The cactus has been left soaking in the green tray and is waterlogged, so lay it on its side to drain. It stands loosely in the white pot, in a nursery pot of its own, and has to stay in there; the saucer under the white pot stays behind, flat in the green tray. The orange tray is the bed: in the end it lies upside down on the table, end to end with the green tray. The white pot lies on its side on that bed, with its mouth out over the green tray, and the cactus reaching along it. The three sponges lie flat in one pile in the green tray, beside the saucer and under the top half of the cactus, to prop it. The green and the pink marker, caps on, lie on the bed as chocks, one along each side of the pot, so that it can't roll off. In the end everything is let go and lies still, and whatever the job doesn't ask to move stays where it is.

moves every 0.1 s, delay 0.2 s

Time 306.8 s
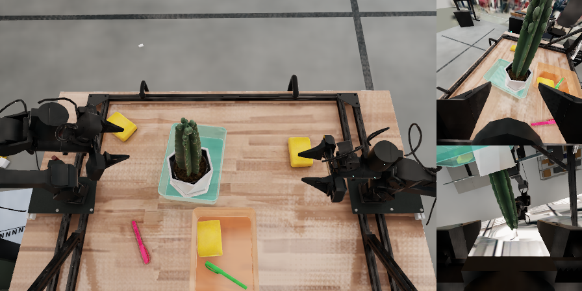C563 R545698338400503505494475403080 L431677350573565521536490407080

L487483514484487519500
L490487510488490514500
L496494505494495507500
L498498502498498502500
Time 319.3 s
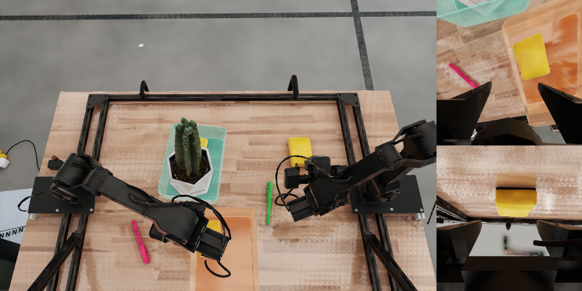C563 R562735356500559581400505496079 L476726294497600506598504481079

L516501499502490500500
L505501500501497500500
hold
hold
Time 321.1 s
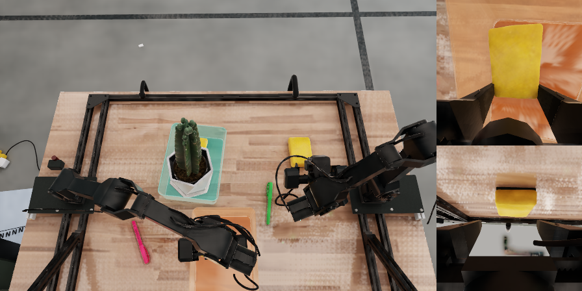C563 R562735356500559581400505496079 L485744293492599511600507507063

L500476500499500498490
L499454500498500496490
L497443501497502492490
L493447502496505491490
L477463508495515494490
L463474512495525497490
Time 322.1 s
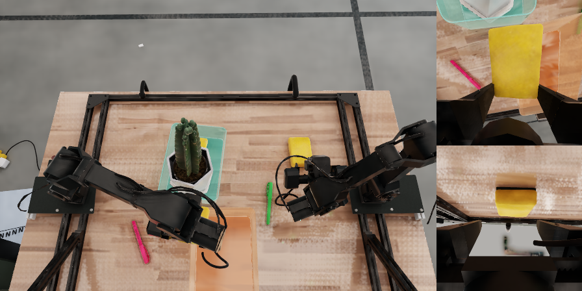C563 R562735356500559581400505496079 L467716299505600500594495465063

L448494524497531498490
L448495524497530497490
L450496528498528497490
L452497530498527496490
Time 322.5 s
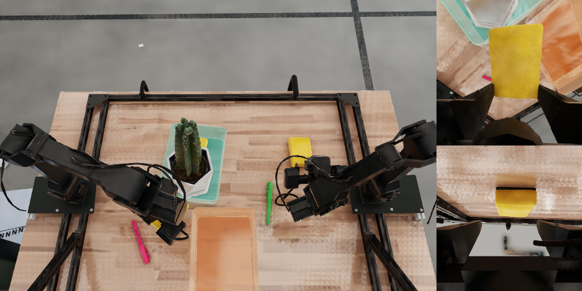C563 R562735356500559581400505496079 L446713309506600492570490429063

L454499533498525495490
L456500535498523494490
L460501540499518493490
L464502543500513492490
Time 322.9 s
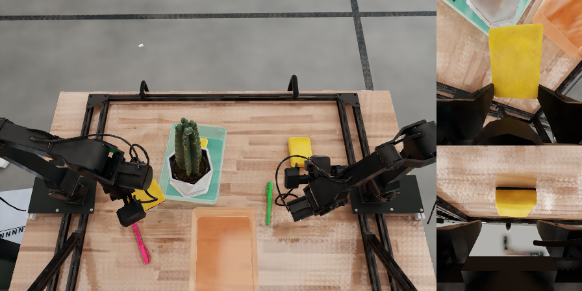C563 R562735356500559581400505496079 L428712322509599486541484410063

L475504547502508491490
L484505551503505490490
L498506554505505489490
L507507553506506490490
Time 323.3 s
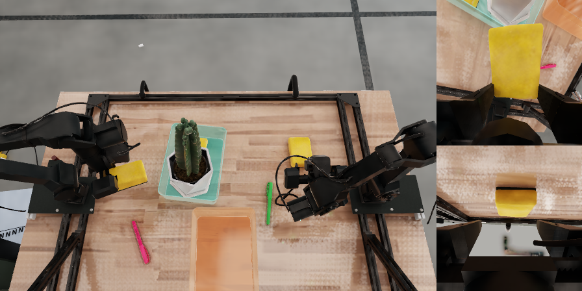C563 R562735356500559581400505496079 L417713341519597486527481406063

L520508551507510491490
L528508548507514492490
L536508544507516493490
L540508541507517493490
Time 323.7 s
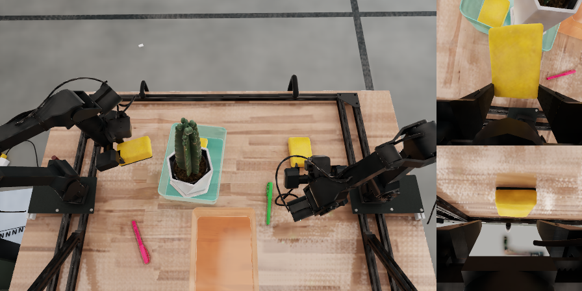C563 R562735356500559581400505496079 L423716362530595490512486402063

L543508536507518494490
L545507534507518494490
L548509522506514496490
L550511513504510497490
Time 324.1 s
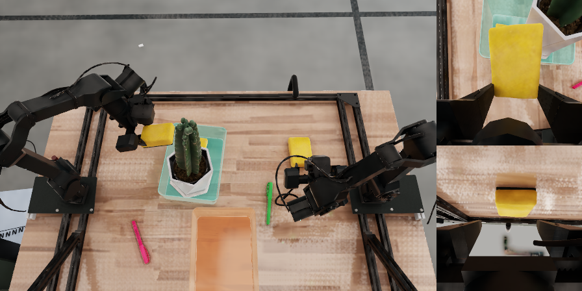C563 R562735356500559581400505496079 L440720377536593491486495401063

L541510502502504499490
L531508498
L516505497
L505502499
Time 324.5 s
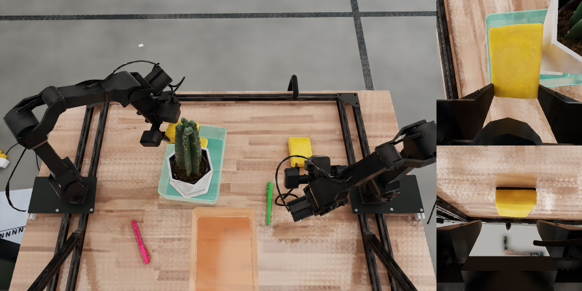C563 R562735356500559581400505496079 L457724379537592491478499402063

hold
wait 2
L501508500
L502514500
L502516499
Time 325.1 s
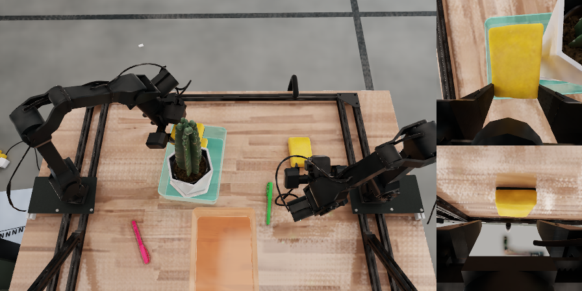C563 R562735356500559581400505496079 L458725379537592491478499402063

L502513499
L501509499
L500507500
L500507500
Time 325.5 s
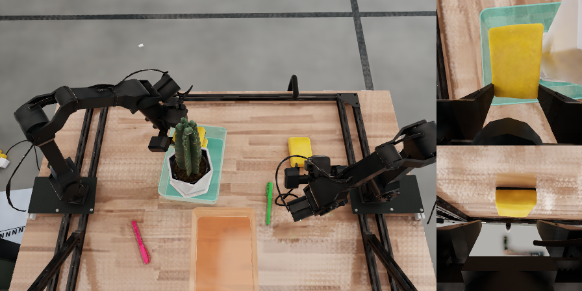C563 R562735356500559581400505496079 L459731379537592491478500403063

L500507500
L499506500
L500505500
L500505500
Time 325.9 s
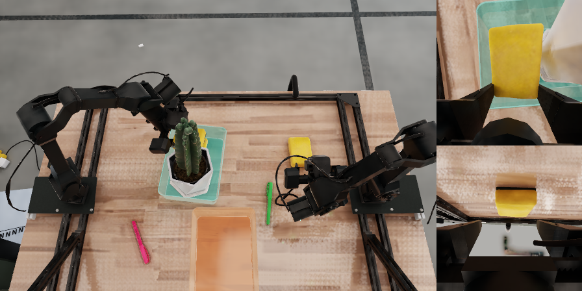C563 R562735356500559581400505496079 L459733379537592491478500403063

L500506500
L499504500499500500514
L500502500499500500513
L501500500500500500509
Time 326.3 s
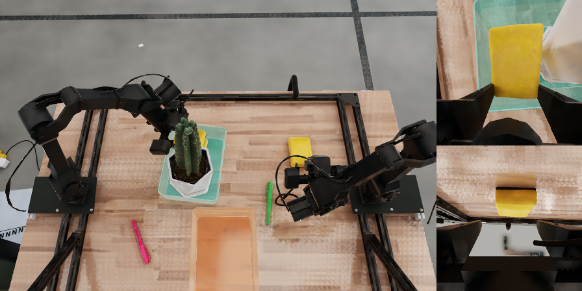C563 R562735356500559581400505496079 L459735379537592491478499402065

hold
hold
hold
hold
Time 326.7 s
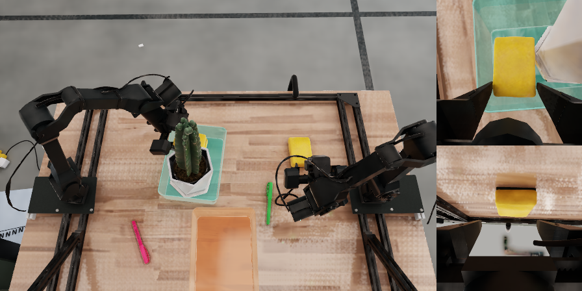C563 R562735356500559581400505496079 L459735379537592491478499403074

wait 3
L493482501
L486463502
L475460506500500499500
L468467507
L474469508498499490506
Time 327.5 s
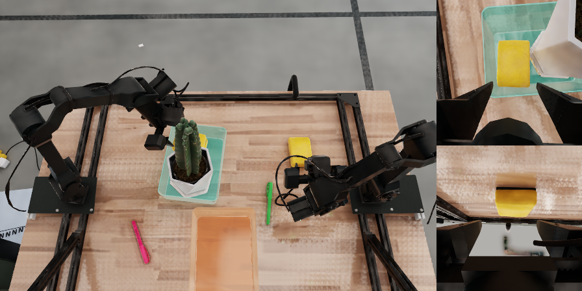C563 R562735356500559581400505496079 L454724380538592491478499402074

L483468508496498481506
L490468508495498475500
L493467507495497473500
L495466507495497472500
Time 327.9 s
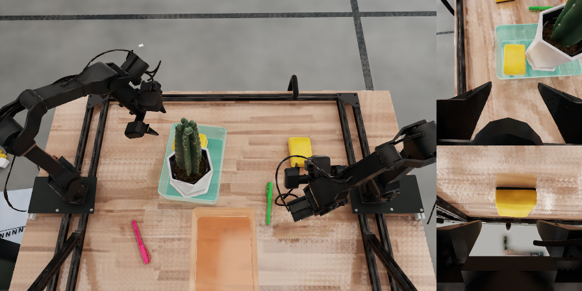C563 R562735356500559581400505496079 L445711384557581488481499402079

L495466507495497471500
L495474506497497477500
L496481505498497483500
L499491502499499492500
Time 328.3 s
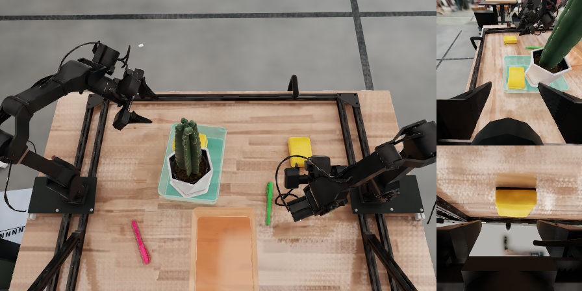C563 R562735356500559581400505496079 L443698387584554488486500401079

L500496500
hold
hold
hold
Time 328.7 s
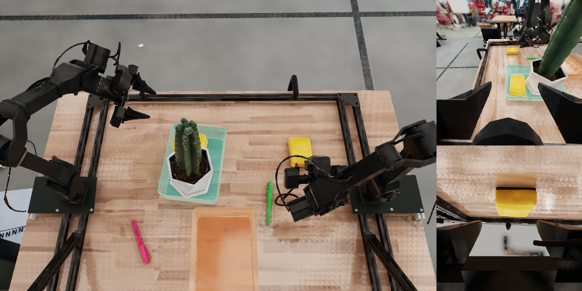C563 R562735356500559581400505496079 L443696387587548488487500401079

hold
R496515507501499501500
R493530513501497501500
R493526514
R497515512
R500509512
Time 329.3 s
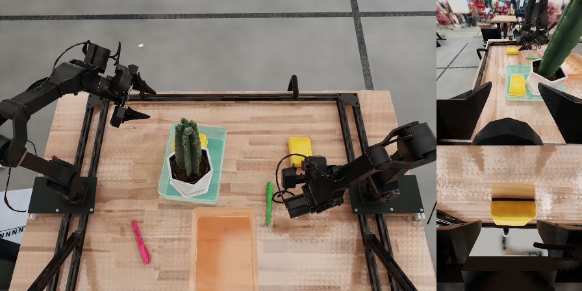C563 R560743360497559581400504493079 L443696388587548488487500401079

R499509511
R499505507500500500469
R500502502500500500469
R500500500500500500480
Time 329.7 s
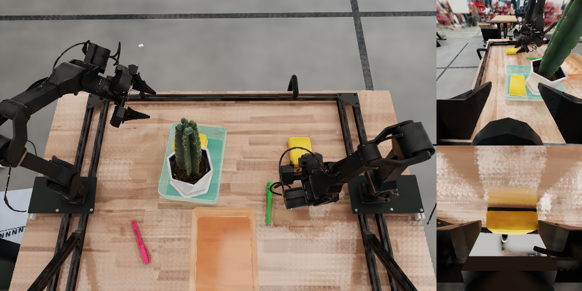C563 R560746364497559580400504493068 L443696388587548488487500401079

R501500500500500500487
R501500500500500500487
R500500500500500500487
R498478501500499500490
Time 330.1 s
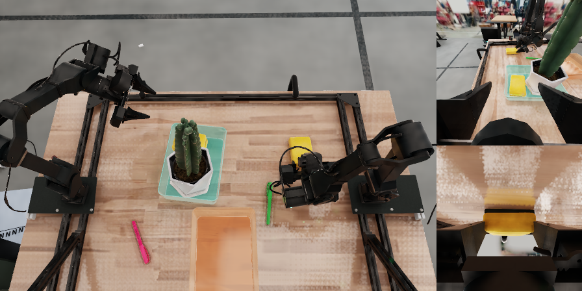C563 R560746364497559581400504493061 L443696388587548488487500401079

R495456500499498500490
R480453503495488498490
R466461506490478496490
R454467508490471496490
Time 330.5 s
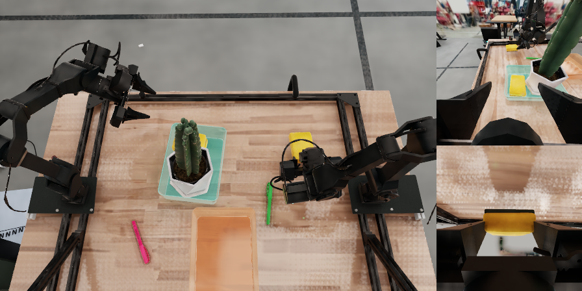C563 R558733364494562579401505489061 L443696388587548488487500401079

R452470508491468497490
R449474508493467500490
R447477508494466501490
R446482508497465503490
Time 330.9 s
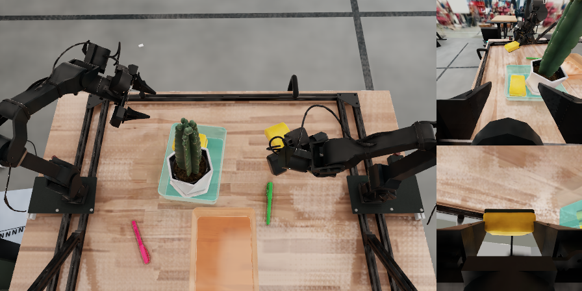C563 R538723367467573559415505447061 L443696388587548488487500401079

R446487509500464505490
R445492509504465509490
R444495508505466511490
R445502509508470513490
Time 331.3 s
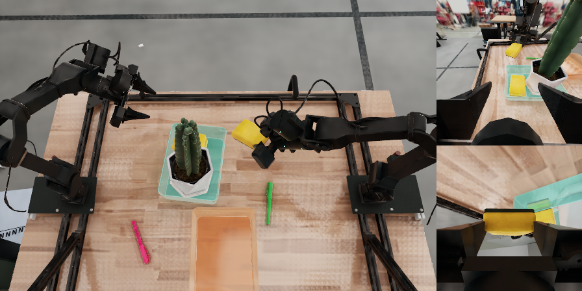C563 R516718370439572534450498414061 L443696388587548488487500401079

R445507508510471515490
R446510507508481512490
R446511507505489507490
R457509505502497503490
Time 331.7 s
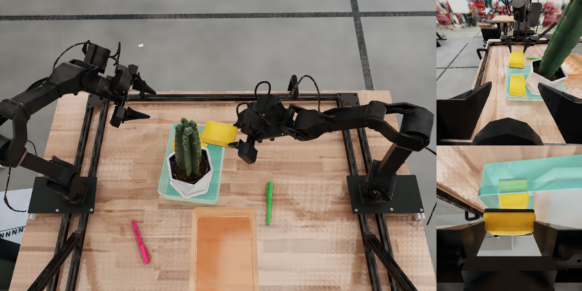C563 R494721374418556512486501401061 L443696388587548488487500401079

R468507504
R483503502
R495502501
hold
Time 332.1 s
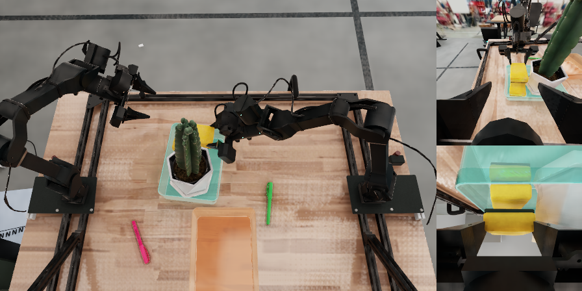C563 R481725375417554511488502401061 L443696388587548488487500401079

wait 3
R497504501500499501490
R493507501500498503490
R492507501500498503490
R495504501
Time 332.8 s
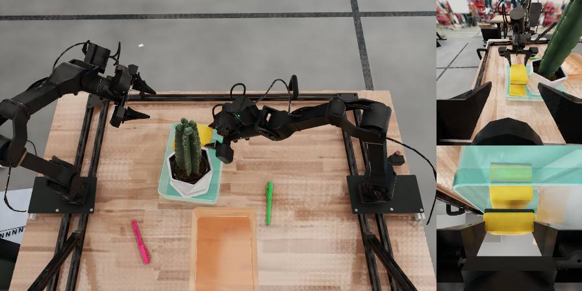C563 R480727376416553510489501401061 L443696388587548488487500401079

R498504501
R498504500
R498505499
R498504500
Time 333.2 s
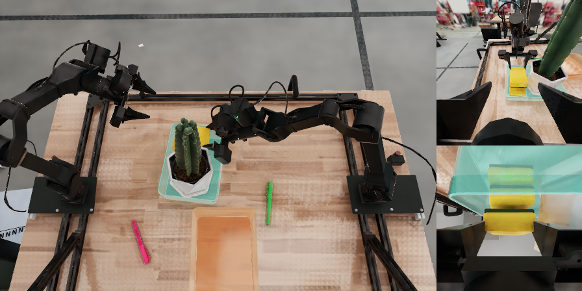C563 R479729376415552510489501401061 L443696388587548488487500401079

R499505500
R499505500
R499503500500500501514
R499500501500500501514
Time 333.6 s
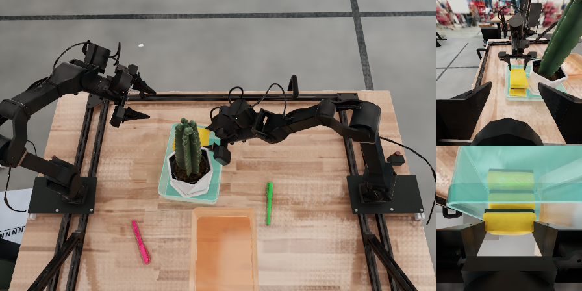C563 R478730376415552510489501401061 L443696388587548488487500401079

R500500500500500500510
hold
hold
hold
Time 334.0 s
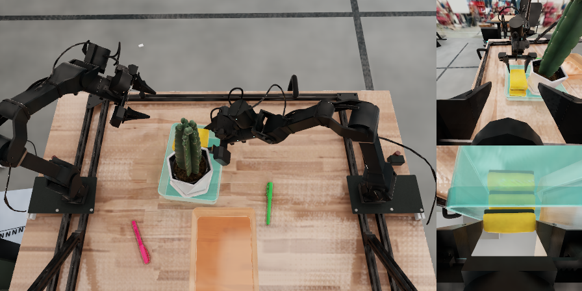C563 R478731376415551510489501401073 L443696388587548488487500401079

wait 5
R516484498 L497510479499505507460
R532467497 L495521458499510515460
R542470489500500500506 L493527447500514519469
R543481482501500500506 L493527449501514519488
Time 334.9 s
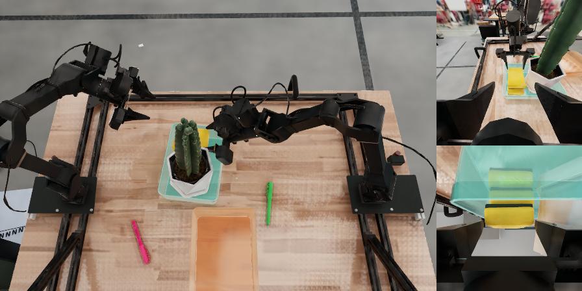C563 R484724376415551510489501401073 L442700379581556482480497402048

R536497465501501500500 L493526449502515519500
R527505453501503500500 L492525449503516519500
R524510445500503501500 L492526449505517518500
R526509447 L492525450507518517500
